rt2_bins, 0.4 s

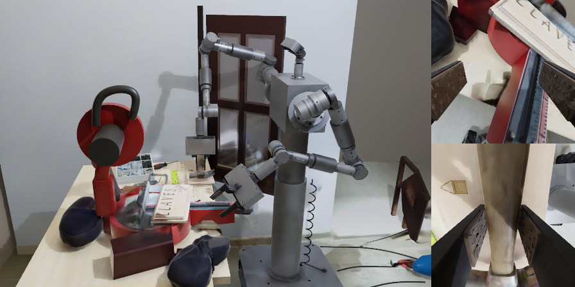R 395 -119 47, -1 -1 -100, -100 6 1, 30. L 366 436 132, 78 -1 -63, 31 -87 39, 78. Camera 512 1712 847, -10 -93 -34, -99 10 0

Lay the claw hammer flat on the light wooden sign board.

0 128 127 124 128 128 128 255 128 128 128 128 128 128 0
